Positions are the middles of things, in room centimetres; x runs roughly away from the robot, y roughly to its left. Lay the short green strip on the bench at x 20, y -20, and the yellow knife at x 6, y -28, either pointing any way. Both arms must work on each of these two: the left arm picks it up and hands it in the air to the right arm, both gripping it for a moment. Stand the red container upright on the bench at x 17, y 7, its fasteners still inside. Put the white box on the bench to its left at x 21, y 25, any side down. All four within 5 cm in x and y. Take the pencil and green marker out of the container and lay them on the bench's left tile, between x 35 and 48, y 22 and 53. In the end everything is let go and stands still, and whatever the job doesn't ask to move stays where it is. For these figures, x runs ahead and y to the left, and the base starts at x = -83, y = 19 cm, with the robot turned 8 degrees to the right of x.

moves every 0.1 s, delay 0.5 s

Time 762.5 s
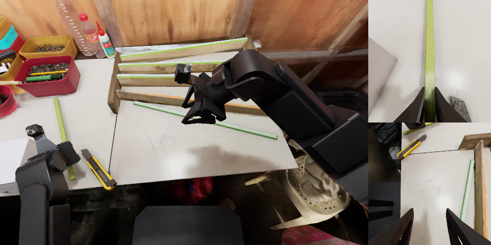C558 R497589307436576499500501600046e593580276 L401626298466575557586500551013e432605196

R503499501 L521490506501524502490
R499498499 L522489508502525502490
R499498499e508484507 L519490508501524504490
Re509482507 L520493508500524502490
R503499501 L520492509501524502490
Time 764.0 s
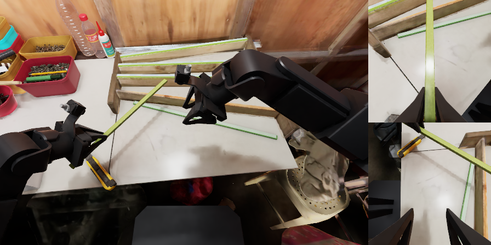C558 R497589306436577499499501600046e600569282 L443604300546571553578497437013e393586204

L517492516501522501490
L515494517501521502490
L513493517501519501490
Re503493502 L512493516501516500490
Re503493502 L508494514501511500490
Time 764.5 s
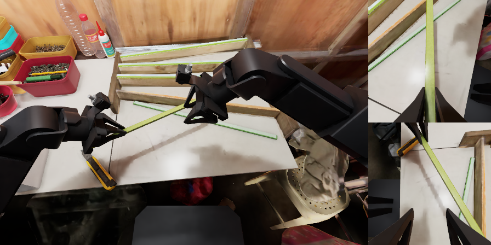C558 R498588307436577499500500600046e600568282 L457602303566570528541498409013e386582226

L509494512500508500490
R492508500 L506494509500504499490
R485516502500501501500 L502492509
R484523502 L499493507
R485526498 L499492507
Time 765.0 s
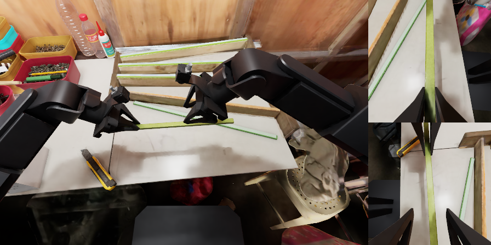C558 R498588307436577499500501600046e600567283 L466601306570571503505499400013e386577247

R490526499 L499492507
R492525499 L499492507
R494517498 L499494507
R495509497 L500495504
R496504498 L500497502
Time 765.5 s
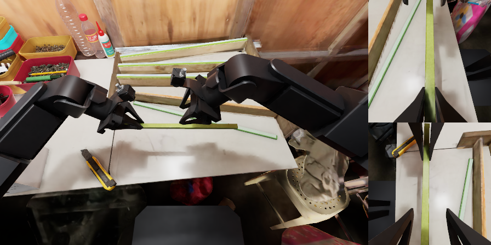C558 R494593308436576501501499600046e598569283 L468602307570572498499498400013e388576252

R496503498 L500497501
R496503498 L500497501
R496503498 L500497501
R497503498 L500498501
R498502499
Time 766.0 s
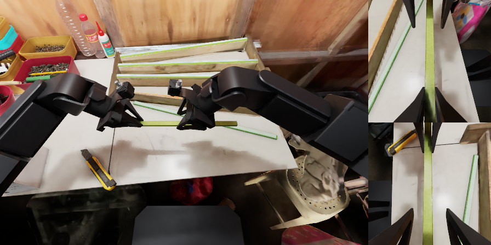C558 R493599309436577501501500600046e596571282 L467601308570571499500498400013e388576252

hold
hold
hold
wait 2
R500499500500500501460
R500499500500500501460
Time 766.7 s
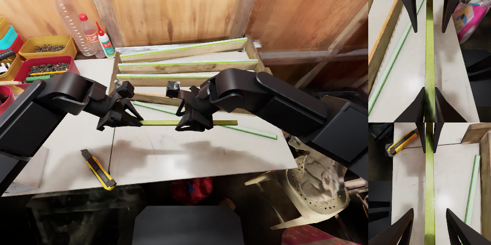C558 R492600308436577500501500600046e596572282 L467601308570571499500499400013e388576253

R501499500500500500469
R501498500500500500487
R501498500500500500488
R501498500500500500488
R501498500
R500498500
R501498500
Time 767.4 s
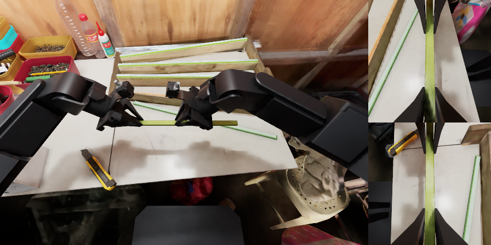C558 R492600308435576500501500600013e596572282 L467601308570571499499499400013e388576253

R500498500
R500498501
R500498500
R501498501
R500498501
hold
hold
hold
L500499500500500500540
L500499500500500500540
L500499500500500500540
L499499500500500501526
L499499500500500501512
L500499499500500500505
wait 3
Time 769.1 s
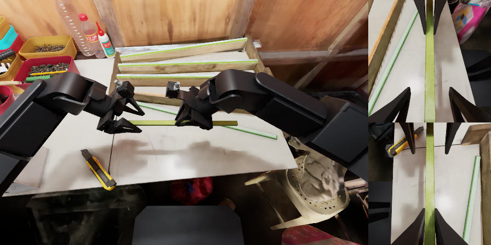C558 R492600308435576500501500600013e596572282 L468600308570571499499499400061e388576253

L495486499
L490472499
L485472499502494502500
L480477497503487503500
R505503501500502500490 L485491490502482501500
R510507503 L488509484500478502500
R516513504500504500490 L491513481499477501500
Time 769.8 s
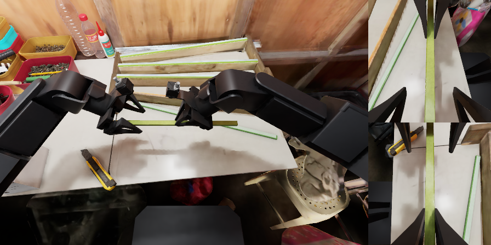C558 R492600308435576500501500600013e596572282 L468598308572569498500496400065e387576252

R523519507500506499490 L492507483501478500500
R527522507499507498490 L493505484501478500500e502509457
R529523509500508498490 L494507484501478500500e506511459
R530524510500508499490 L497507483501478499500
R531525509499508499490 L499507484500477497500
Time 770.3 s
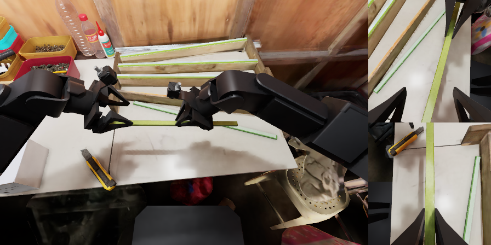C558 R493601308435576501501500600013e597572281 L460593310567571523534498406065e382574241

R531525509499508498490 L499506484500478498500
R530524508499508499490 L497506485500477498500
R527522507499507499490 L498507481500477498500
R526521507499506498490 L499509475500477498500
R522517507500505498490 L500510471500477497500
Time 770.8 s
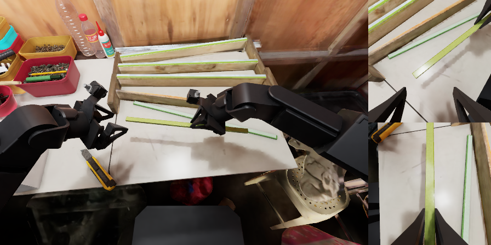C558 R504611312435576508512500599013e604573274 L453599307547572551573501432065e385581220

R520515505500505499490 L499511470500477497500
R517514503500504499490 L498511471499476497500
R515515502500503498490 L498512471499476497500
R510512501 L499512471500477497500
R508511500 L499514470499477497500
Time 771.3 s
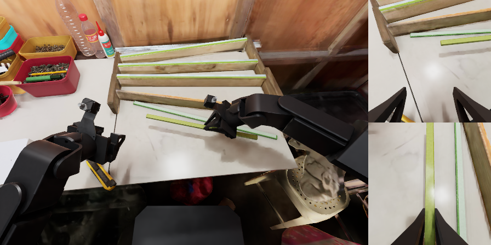C558 R515621316436576515523501597013e610573268 L447604300519571567596502471065e402592203

R507511499499501499490 L498514471498476498500e561498469
R506512499e498505494 L498516472498476498500
R504512498e498506494 L499515474498478497500
R502512499 L498519475496481498500
R497509499 L498514481497486499500e510496495
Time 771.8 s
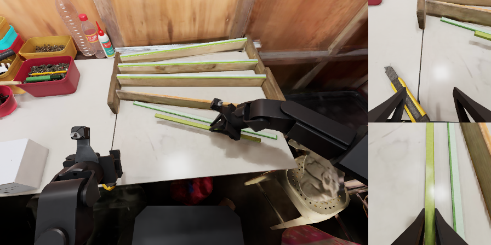C558 R520627318437576518527500596013e611574265 L442610288487570570599501517065e427598184

R496510498 L499512484497490499500e495498498
R497507497 L502507493498499502500
R498504497 L500505495498501502500
R497501497 L500503495498501501500
R497501497 L499503495498501501500
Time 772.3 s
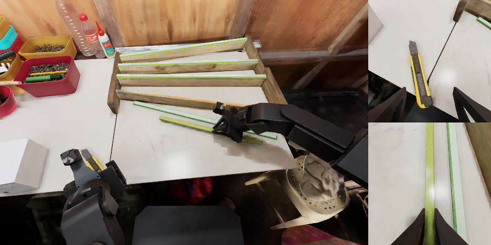C558 R523632319438577518529500596013e611575264 L439615278462570560583498555065e452598175

R497501497 L499503495498501502500
R497500498 L499503495498501502500
R497499499 L499502496
R499499499
hold
hold
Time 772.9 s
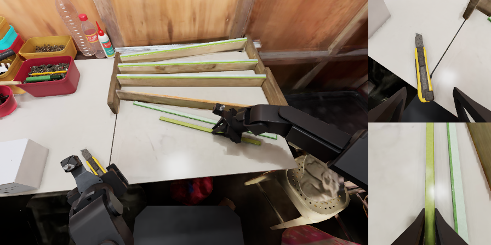C558 R523633319438577518529500596013e611576264 L440617276459571558580497561065e453598175

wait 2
R500499500500501500524 L499504500
R500499500500501500524 L499509500
R503489498500500500519 L499515500e480500503
R506478498 L498518499e477500504
R502466498501499502500 L499515503
R501462500502498501500 L501512503
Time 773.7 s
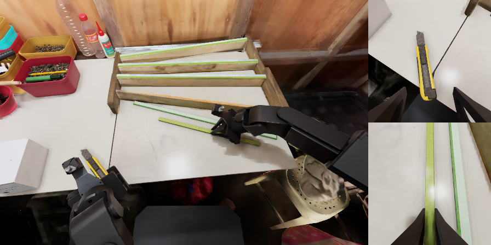C558 R522634318438576518529501596015e610576264 L439618275458571557580499560065e451598174

R486455498502495502500 L502510503
R473447498503493504500 L501508503e490501506
R465442496504491505500 L500507503e488501507
R459441493503490506500 L501506505
R458441492503489506500 L501507504
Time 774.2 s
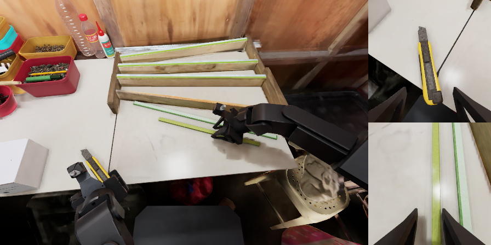C558 R523628315438577515527502596035e612575263 L438624274457570557580501560065e445597175

R461443492503490505500 L502507505
R467451492502491504500e480496523 L501507505
R470457491502491504500e480497520 L500506505
R477466495502495504500 L499505506e493502507
R484470498503496503500 L499505506e492502508
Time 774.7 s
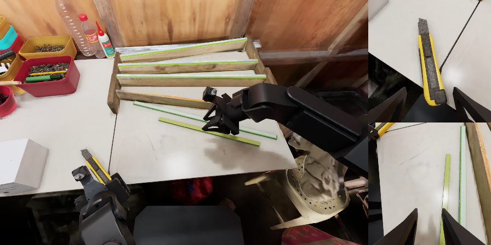C558 R508604311433574507513502599035e608572271 L438630273457571556580501560065e441597175

R492480499501497502500 L501501509
R496487501 L502499509
R498492501 L502499509
R499493502 L502499508
R499493501 L502499508
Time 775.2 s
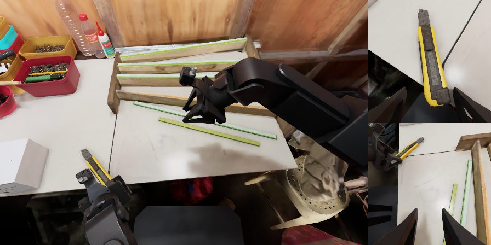C558 R496590308430572501502501600035e601572279 L437634272457571555580502560065e441597175

R499494501 L502499508
R499496500 L501499506
R499496500 L501498503
R499497500 L500498501
R500498500 L500498501
L500498501
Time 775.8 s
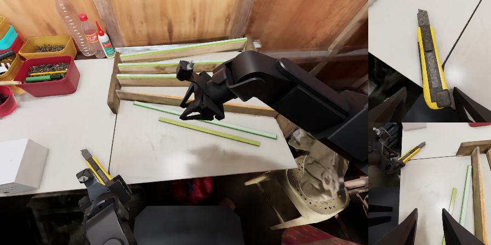C558 R495587308429571500500501600035e600570281 L437634273457571556580501560065e439598176

L501498501
L501498500
L500498500
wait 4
L500498500500500499460
L500498500500500499460
L499498499500500500470
L499498499500500500488
L499498499500500500489
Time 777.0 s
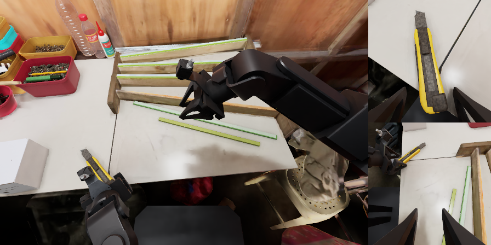C558 R495586308429571500500501600035e600570281 L437634275457571556580500560065e439598177

L499499499500500500489
L499499499500500500489
hold
hold
hold
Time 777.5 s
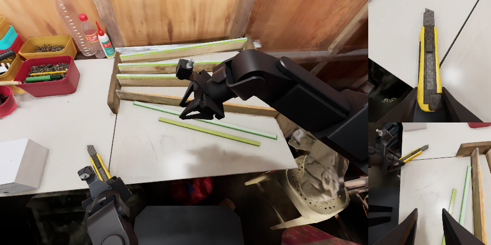C558 R495586308429571500500501600035e600570281 L438634275458571557580500560033e439598177

hold
R500499500500500500536 L500484500
R500498500500500500536 L500469500
R500499500500500500523 L505460508502510501490
R500498500500500500505 L510456515504518500490
L508465516503523501490
L510474517504525501490
L512481517503526501490
L512481518503526501490
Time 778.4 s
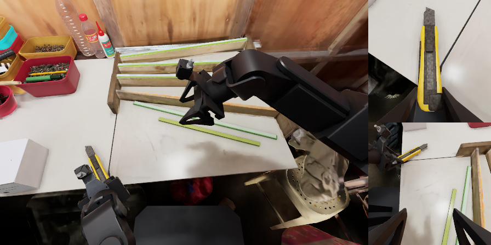C558 R495586308429571500500501600070e600570281 L439628275462574556583500556034e435597178

L513479520504526500490
L511478521505525501490
L512480519504525501490
L512481519504525501490
L511481519504526501490
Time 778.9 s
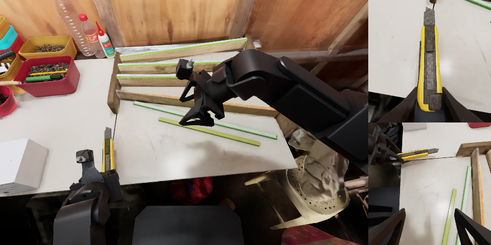C558 R495586308429570500500501600070e600570281 L444621280487574565598500520033e416593182

L510482519503526502490
L507485520503524503490e472479537
L508487520503524502490e477481537
L507492520501523501490
L504492521502523503490
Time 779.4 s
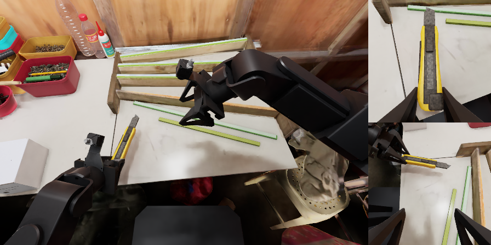C558 R495586308429571500500501600070e600570281 L452614288524572565595496469033e392583198

L505492521502523503490
L506493519500523502490
L505493521501523502490
L504494522501523502490
L505495522500522502490
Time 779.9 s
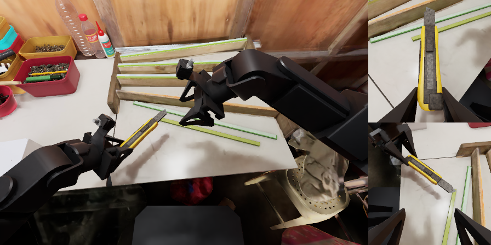C558 R495586308429571500500501600070e600570281 L458608295550570551573497432033e380574215

L505494523500521501490
L507494521500519500490
L510496519500516500490
L512497514500513499490
L510497512500510500490
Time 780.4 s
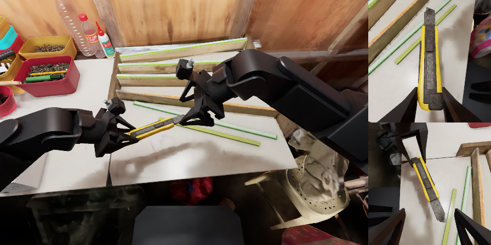C558 R495586308429571500500501600070e600570281 L464603300568570523533499406033e377568236

R492510500 L506498508500505500490
R483520500 L506499506
R481528499 L505500502
R484533496 L506500502
R492534497497501498500 L506500502
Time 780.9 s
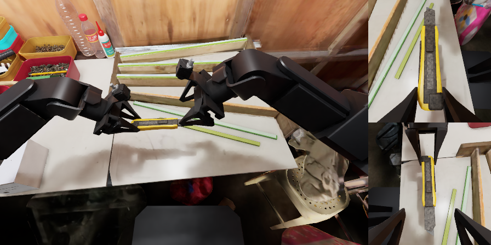C558 R495586308429571500500501600070e599571281 L466600307570571500501499400034e380565253

R494531499 L506500502
R495522496 L505499501
R497514496 L502498502
R498508497 L501498502
R499507498
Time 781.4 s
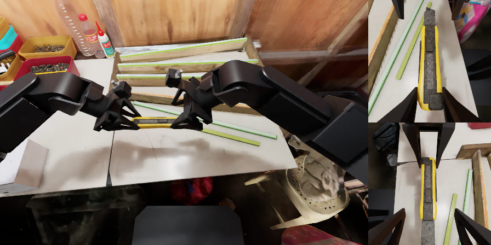C558 R489593309428570501501498600070e595574281 L466600308570572500500499400034e381565255

R499508498
R499506497
R499503497
hold
hold
